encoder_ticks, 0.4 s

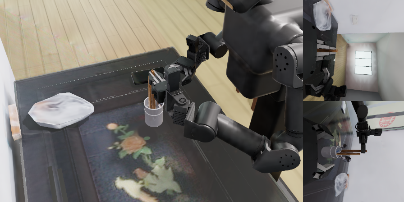R joints 65 -18 -5 -126 -11 -25 24, 214 -184 149, 84 53 -11, 53 -85 0, 84. L joints -3 21 -31 -123 20 23 -43, 332 -103 260, 11 -99 0, -99 -11 1, 10. Camera 666 810 1033, -25 -69 -68, -94 34 0
2785,1845,1989,619,1921,1760,2321,84,2015,2282,1692,650,2270,2306,1557,10

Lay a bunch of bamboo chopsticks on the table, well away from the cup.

2785,1845,1989,619,1921,1760,2321,84,1944,2274,1743,514,2355,2490,1601,0
